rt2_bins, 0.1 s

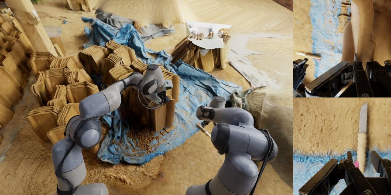R 568 -471 65, 0 -2 -100, -63 77 -2, 39. L 594 -101 308, 2 -25 -97, 67 72 -17, 9. Camera -52 -12 1113, 66 4 -75, 4 -100 -1

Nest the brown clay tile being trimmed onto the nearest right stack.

0 128 128 129 128 128 128 140 128 128 127 128 128 128 255
